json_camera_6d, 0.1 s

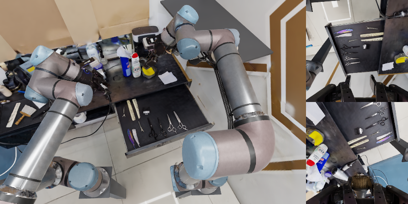R -32 -200 844, -55 40 73, -13 83 -55, 39. L -218 -65 813, 60 32 74, -20 -83 53, 45. Camera 1035, 1 -54 -84
{"right": {"position": [-0.032, -0.200, 0.844], "rotation": [0.825, 0.398, 0.401, -0.131, 0.825, -0.549], "gripper": 0.039}, "left": {"position": [-0.218, -0.065, 0.813], "rotation": [-0.777, 0.463, 0.426, -0.204, -0.826, 0.526], "gripper": 0.045}}

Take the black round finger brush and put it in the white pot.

{"right": {"position": [0.072, -0.267, 0.828], "rotation": [0.806, 0.541, 0.240, -0.359, 0.769, -0.529], "gripper": 0.000}, "left": {"position": [-0.218, -0.065, 0.813], "rotation": [-0.777, 0.462, 0.428, -0.202, -0.826, 0.525], "gripper": 0.045}}
